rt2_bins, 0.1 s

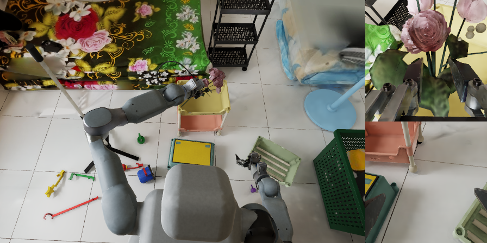R 429 -329 241, 79 21 -57, 26 -97 0, 101. L 702 -47 484, 60 -47 -65, -75 -60 -27, 31. Camera -48 40 1535, 45 1 -89, 6 -100 2

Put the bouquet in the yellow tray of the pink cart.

0 128 128 128 128 128 128 0 135 118 129 129 129 121 255
